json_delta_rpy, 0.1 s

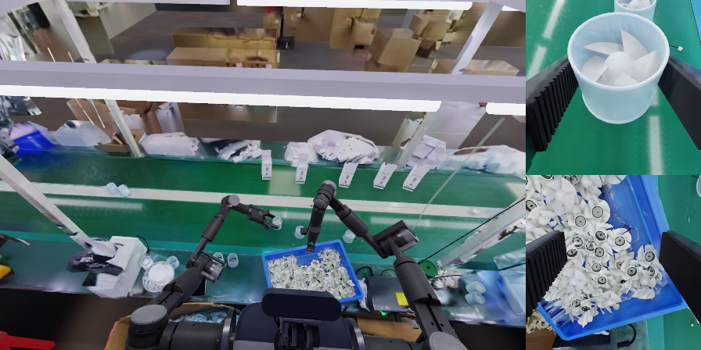R 442 -120 239, 0 -2 -100, 99 -16 1, 62. L 646 35 91, 7 -79 -61, -100 -8 -1, 55. Camera -96 67 1258, 69 5 -72, 7 -100 0

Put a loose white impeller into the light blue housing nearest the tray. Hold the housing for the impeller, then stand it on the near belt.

{"right": {"grip": 0.86}, "left": {"position": {"x": 0.2, "y": 0.3, "z": -13.3}, "grip": 0.67}}
